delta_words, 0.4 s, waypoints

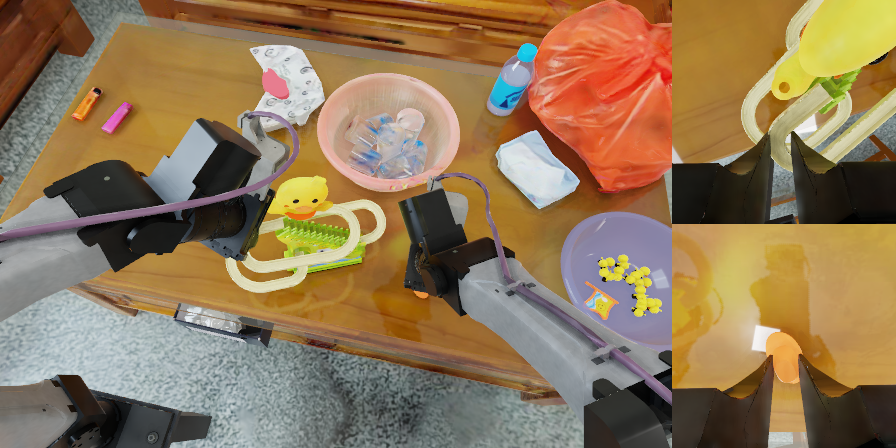R 146 682 223, 9 90 44, 98 -1 -18, 21. L -129 548 241, 27 86 44, 85 0 -52, 17. Camera 705, 0 90 43, 100 0 0

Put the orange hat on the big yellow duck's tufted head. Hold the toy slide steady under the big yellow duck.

R left 4 up 47 near 18 tipaway 1 ccw 3 tipleft 2 close 7 L close 7
